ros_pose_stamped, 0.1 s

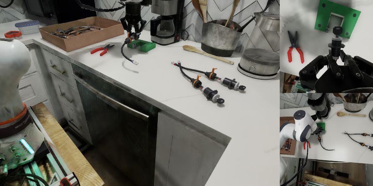R 626 112 93, -1 4 -100, 40 -91 -4, 27. Camera 37 -607 392, 54 61 -58, 75 -67 -2
pose: {position: {x: 0.6261, y: 0.1118, z: 0.0927}, orientation: {x: -0.978, y: -0.206, z: 0.003, w: 0.021}}
gripper: {position: 0.0272}

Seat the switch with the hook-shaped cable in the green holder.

pose: {position: {x: 0.6465, y: 0.1315, z: 0.0897}, orientation: {x: -0.995, y: -0.098, z: 0.002, w: 0.006}}
gripper: {position: 0.0004}
